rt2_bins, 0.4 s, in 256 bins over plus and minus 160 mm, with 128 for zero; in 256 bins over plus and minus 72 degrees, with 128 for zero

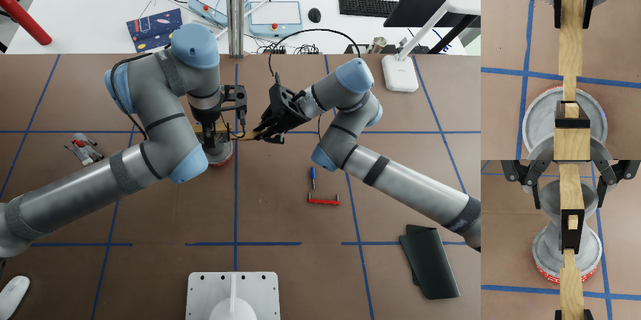R 534 -79 112, -5 65 -76, 100 6 -1, 25. L 525 69 137, -1 5 -100, -100 -9 1, 81. Camera 227 -15 696, 35 -1 -94, -1 -100 1

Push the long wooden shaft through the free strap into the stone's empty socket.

0 128 128 128 128 128 128 255 128 128 128 128 128 128 138
